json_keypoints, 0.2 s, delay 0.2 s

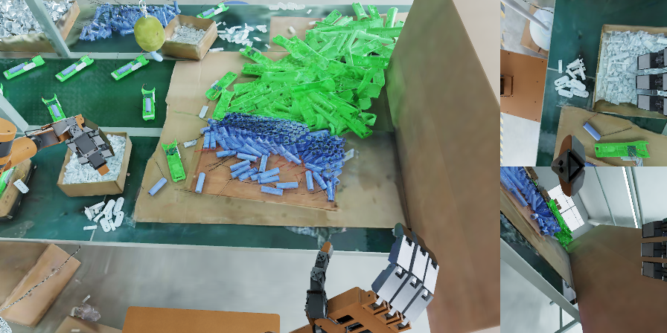R 327 -425 158, 94 3 -34, -3 100 0, 114, tips -129 -30 147, -226 -162 111, -204 -195 108, -176 -221 96. L 539 251 151, -57 -43 -70, 31 68 -66, 114, tips -133 41 141, -208 171 111, -183 201 110, -152 224 99. Camera 65 -226 884, 56 5 -83, 5 -100 -3
{"right": {"points": [213.8, -428.3, 198.4, 328.7, -491.5, 157.4, 324.5, -357.6, 157.9], "thumb": [-129.1, -30.1, 147.2], "index": [-226.4, -162.4, 111.1], "middle": [-203.9, -194.9, 107.7], "ring": [-175.6, -220.6, 95.6]}, "left": {"points": [607.3, 302.1, 235.6, 560.2, 296.7, 106.5, 518.4, 205.1, 195.6], "thumb": [-132.9, 41.0, 141.3], "index": [-208.1, 171.2, 111.4], "middle": [-182.6, 201.1, 109.6], "ring": [-152.4, 224.4, 98.7]}}

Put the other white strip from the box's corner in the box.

{"right": {"points": [212.7, -430.2, 197.7, 327.6, -493.5, 156.7, 323.3, -359.5, 157.1], "thumb": [-129.1, -29.7, 147.4], "middle": [-203.6, -194.8, 107.9], "ring": [-175.0, -220.2, 96.1]}, "left": {"points": [613.2, 273.4, 221.0, 561.3, 293.2, 95.3, 522.8, 185.8, 165.9], "thumb": [-132.9, 41.1, 141.3], "index": [-208.0, 171.1, 111.5], "middle": [-182.5, 201.0, 109.6], "ring": [-152.1, 224.2, 99.0]}}
